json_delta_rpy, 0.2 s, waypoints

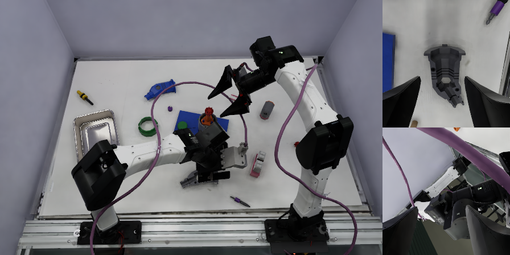R 311 -43 293, -15 85 -50, -41 -51 -75, 70. L 186 -30 80, 2 -48 -88, -100 0 -3, 65. Camera -155 47 969, 50 -1 -87, -1 -100 1

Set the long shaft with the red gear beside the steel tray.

{"right": {"position": {"x": -0.8, "y": 0.4, "z": -0.2}, "rotation": {"roll": -0.1, "pitch": -0.1, "yaw": 0.2}}, "left": {"position": {"x": -2.4, "y": 2.0, "z": 8.8}, "rotation": {"roll": -0.2, "pitch": -0.4, "yaw": -0.3}, "grip": 0.76}}
